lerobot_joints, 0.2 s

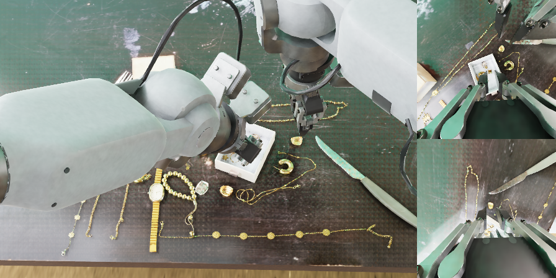R joints 19 73 -54 51 166 30 87, 640 -128 49, 3 -7 -100, -99 -10 -2, 25. L joints -40 -76 102 -76 -115 25 -2, 620 -50 30, 32 -37 -87, -75 -67 0, 15. Camera 106 69 885, 53 -6 -85, -11 -99 0
{"right_j1.pos": 18.9, "right_j2.pos": 73.2, "right_j3.pos": -53.6, "right_j4.pos": 51.5, "right_j5.pos": 165.5, "right_j6.pos": 29.7, "right_j7.pos": 87.4, "right_grip.pos": 24, "left_j1.pos": -39.9, "left_j2.pos": -76.3, "left_j3.pos": 101.7, "left_j4.pos": -76.1, "left_j5.pos": -115.5, "left_j6.pos": 24.6, "left_j7.pos": -1.6, "left_grip.pos": 15}

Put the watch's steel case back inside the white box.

{"right_j1.pos": 18.9, "right_j2.pos": 73.2, "right_j3.pos": -53.6, "right_j4.pos": 51.5, "right_j5.pos": 165.5, "right_j6.pos": 29.7, "right_j7.pos": 87.4, "right_grip.pos": 24, "left_j1.pos": -41.6, "left_j2.pos": -75.0, "left_j3.pos": 100.1, "left_j4.pos": -76.9, "left_j5.pos": -117.8, "left_j6.pos": 26.9, "left_j7.pos": -3.9, "left_grip.pos": 16}
